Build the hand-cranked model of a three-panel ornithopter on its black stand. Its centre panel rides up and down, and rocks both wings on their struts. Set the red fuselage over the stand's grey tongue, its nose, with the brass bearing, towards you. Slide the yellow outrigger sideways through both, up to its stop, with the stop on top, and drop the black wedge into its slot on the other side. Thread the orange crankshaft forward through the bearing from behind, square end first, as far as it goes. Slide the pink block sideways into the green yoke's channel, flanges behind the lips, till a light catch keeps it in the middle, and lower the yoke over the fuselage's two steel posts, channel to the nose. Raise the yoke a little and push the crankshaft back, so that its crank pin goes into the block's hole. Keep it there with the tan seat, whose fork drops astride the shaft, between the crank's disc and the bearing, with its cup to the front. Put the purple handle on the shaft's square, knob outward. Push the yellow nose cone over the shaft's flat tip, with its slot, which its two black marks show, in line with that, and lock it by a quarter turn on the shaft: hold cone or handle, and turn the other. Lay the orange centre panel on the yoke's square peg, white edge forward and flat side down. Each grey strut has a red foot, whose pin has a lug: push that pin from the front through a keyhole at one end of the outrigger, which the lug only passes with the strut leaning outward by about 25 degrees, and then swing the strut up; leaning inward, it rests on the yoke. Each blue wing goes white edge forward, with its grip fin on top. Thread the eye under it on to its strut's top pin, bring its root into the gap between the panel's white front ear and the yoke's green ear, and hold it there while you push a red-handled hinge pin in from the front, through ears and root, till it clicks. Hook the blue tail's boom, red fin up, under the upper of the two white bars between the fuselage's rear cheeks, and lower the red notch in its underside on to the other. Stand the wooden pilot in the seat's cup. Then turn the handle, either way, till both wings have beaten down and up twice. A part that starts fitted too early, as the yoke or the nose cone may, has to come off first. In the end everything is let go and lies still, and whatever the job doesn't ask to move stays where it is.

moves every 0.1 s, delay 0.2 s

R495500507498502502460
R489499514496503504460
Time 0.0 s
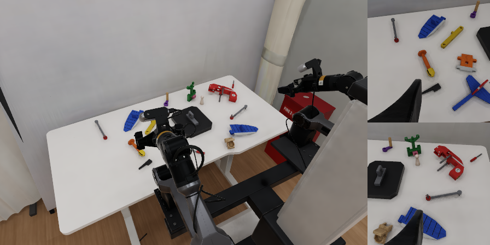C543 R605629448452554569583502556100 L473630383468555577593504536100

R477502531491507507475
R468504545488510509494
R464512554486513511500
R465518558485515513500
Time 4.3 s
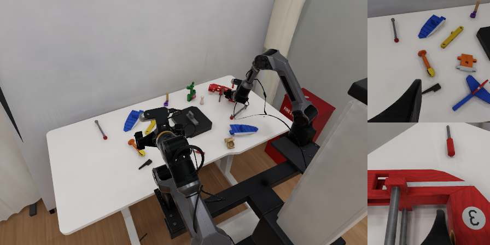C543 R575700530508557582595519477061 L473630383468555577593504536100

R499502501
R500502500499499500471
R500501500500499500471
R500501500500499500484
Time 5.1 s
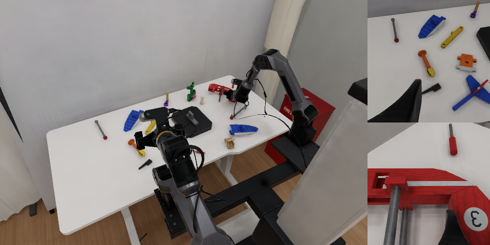C543 R574700531506558581596519479043 L473630383468555577593504536100

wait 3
R501495499 L504499506499504499500
R501490499 L508499512498508498500
R499479499500500502490 L517498527495517496500
R495468501499500505490 L525495541494524494500
R485461502498499513490 L530492553495528492500
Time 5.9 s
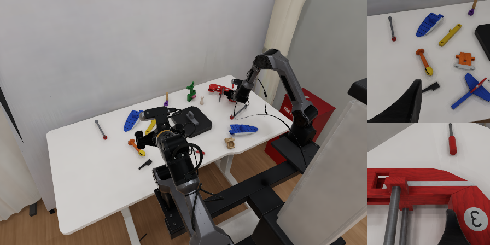C543 R575700529506559580596519479043 L475631386474559577595503530100

R476457503498499520490 L531491560497529490500
R469457499495499526490 L528494563499527489500
R477468500497499519490 L518494547502519491500
R475468497495498521490 L516494551504518489500
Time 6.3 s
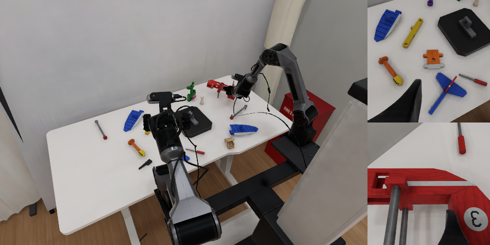C543 R568691528494565576592533479043 L485631403505567574600494499100

R473463492492498523490 L520500556506518488500
R470456486489498527490 L523508562507518488500
R472449479486498527490 L520517559508514490500
R476447473483499525490 L516525554508509492500
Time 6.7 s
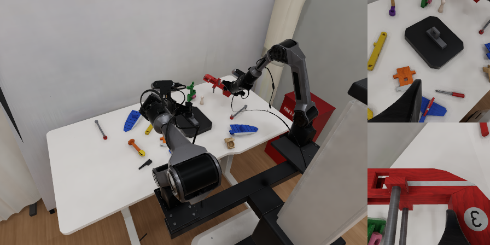C543 R560684523477571567583551476043 L492632420530562572595481477100

R487447465479501521490 L509526540505504495500
R492451464481500517490 L505524527502501497500
R499461471485502511490 L502514514
R509464469483506506490 L503507506
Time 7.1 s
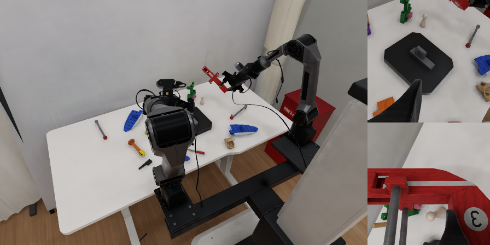C543 R554671511458576549569562463043 L495641435539556573592476469100

R518464463480509504490 L503503502
R508473461478509504490 L503503501
R492485462477508505490 L503503500
R470499464476506507490 L503503501
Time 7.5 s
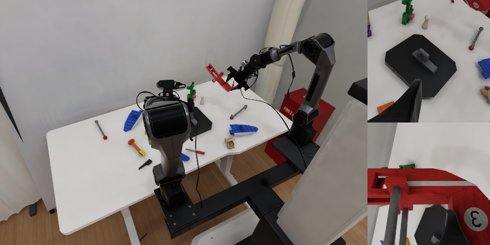C543 R559664497458585532563552443043 L495642436539555574592476469100

R452505464475504510490 L502502500
R442508462474503511490
R440509460473503511490
R440507457473503510490
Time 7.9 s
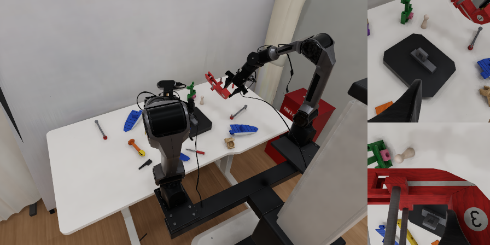C543 R549669484456589508558535426043 L496642436540555573592475469100

R441505455472503509490
R443503453472503508490
R446501452473503508490
R456497461478502507490
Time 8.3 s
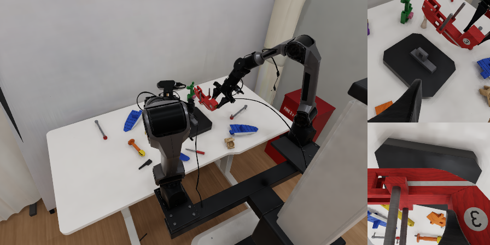C543 R532675468451585483553513416043 L496642436540555573592475469100

R465493470484502506490
R477489484491501505490
R484487493496501505490
R487487493498498505490
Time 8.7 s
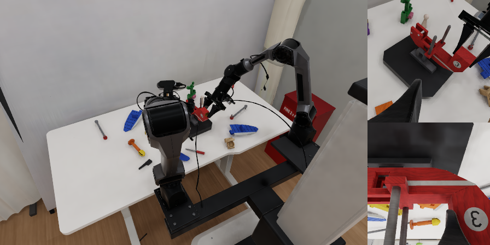C543 R524678459448580469548498412043 L496642436540555573592475469100

R488487493498498505490
R488487494499498505490
R488487494499497505490
R490488494499497504490
